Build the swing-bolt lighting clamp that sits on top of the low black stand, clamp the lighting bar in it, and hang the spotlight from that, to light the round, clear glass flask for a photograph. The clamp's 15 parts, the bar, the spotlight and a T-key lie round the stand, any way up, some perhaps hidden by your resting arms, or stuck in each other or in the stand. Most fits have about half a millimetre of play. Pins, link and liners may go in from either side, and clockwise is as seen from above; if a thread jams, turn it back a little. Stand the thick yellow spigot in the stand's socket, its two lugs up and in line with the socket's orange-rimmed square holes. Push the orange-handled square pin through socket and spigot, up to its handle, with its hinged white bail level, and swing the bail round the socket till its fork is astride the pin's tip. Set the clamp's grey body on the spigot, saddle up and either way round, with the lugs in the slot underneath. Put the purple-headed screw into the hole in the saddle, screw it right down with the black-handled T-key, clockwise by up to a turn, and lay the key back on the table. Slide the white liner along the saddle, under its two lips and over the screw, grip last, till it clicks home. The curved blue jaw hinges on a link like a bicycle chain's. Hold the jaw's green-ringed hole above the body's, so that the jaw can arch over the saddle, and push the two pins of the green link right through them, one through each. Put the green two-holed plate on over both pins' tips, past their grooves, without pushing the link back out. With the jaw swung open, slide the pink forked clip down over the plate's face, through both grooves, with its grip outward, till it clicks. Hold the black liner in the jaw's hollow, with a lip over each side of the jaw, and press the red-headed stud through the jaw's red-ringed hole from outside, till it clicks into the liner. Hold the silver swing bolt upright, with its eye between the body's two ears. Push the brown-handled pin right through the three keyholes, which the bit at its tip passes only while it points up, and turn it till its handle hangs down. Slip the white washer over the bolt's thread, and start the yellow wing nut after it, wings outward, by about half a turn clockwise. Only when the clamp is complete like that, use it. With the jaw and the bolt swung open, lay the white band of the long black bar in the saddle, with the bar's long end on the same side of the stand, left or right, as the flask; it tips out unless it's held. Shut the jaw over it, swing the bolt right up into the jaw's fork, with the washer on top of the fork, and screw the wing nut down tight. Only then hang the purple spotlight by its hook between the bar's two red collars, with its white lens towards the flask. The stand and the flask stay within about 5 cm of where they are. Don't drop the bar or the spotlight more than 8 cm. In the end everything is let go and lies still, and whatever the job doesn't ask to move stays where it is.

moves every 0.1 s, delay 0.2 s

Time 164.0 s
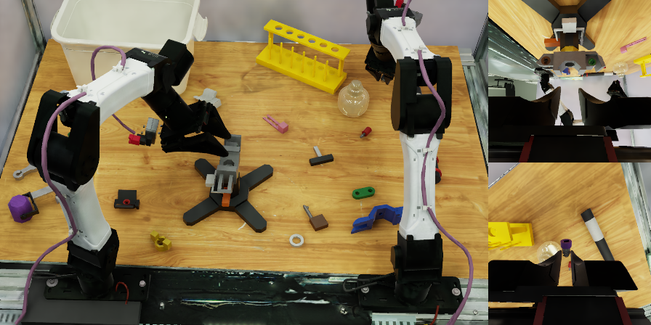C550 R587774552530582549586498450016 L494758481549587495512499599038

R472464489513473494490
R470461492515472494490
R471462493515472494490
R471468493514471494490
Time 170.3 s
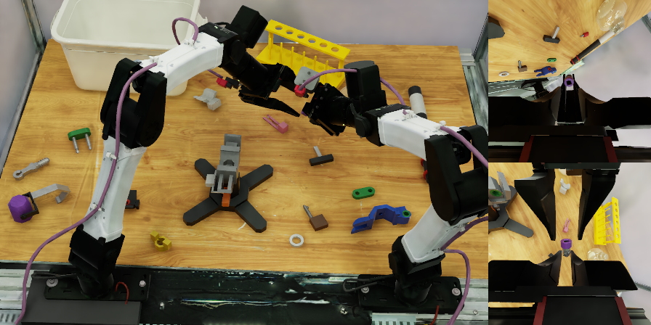C550 R540765509440550562545457578016 L534757509566575505545455577038

L505513503498498502500
L503512503498498502500
L502511504498498502500
L501508503
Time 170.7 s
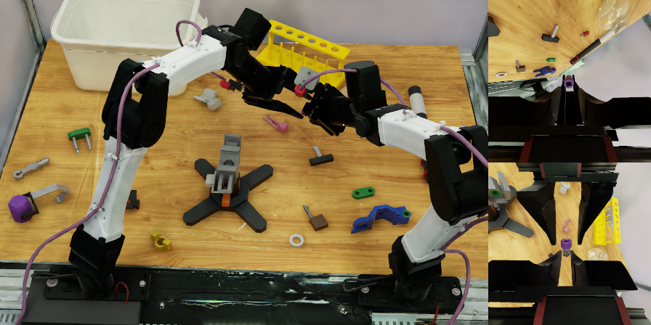C550 R540765509440550562545457578016 L535758509566575505545455577038

L501507503
L501507503
L501507503
L501504503
L501501502
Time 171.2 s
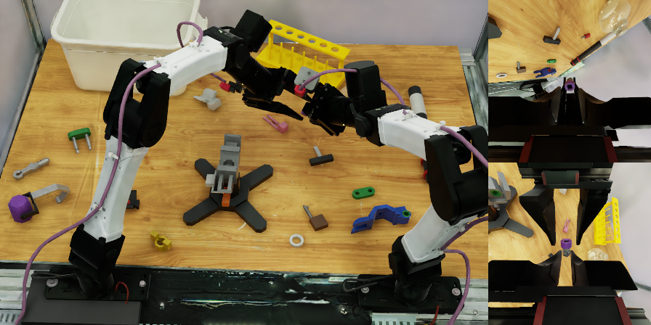C550 R540765509440550562545457578016 L535761509565576504545457579038

L501497501
L501495501
L501496501
L501496501
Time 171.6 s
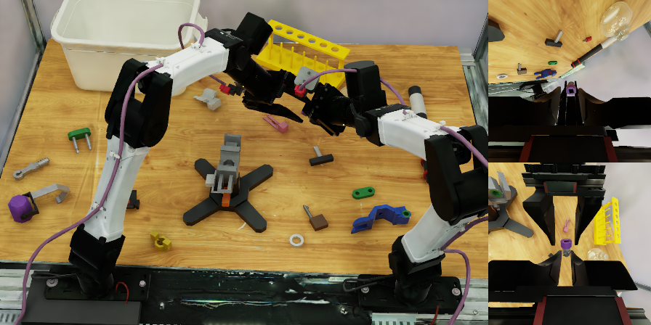C550 R540765509440550562545457578016 L535761510565576504544458579038

L501496501
L501496501
L500497500
hold
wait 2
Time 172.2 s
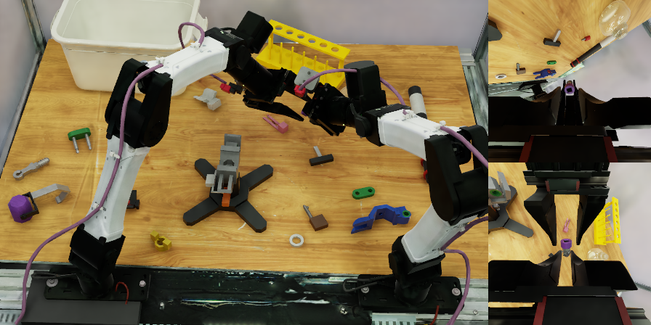C550 R540765509440550562545457578016 L536761510565576505544457579038

L500499499500500500462
L500499499500500500462
L500500499500500500476
L500499500500500500480
L500499500500500500480
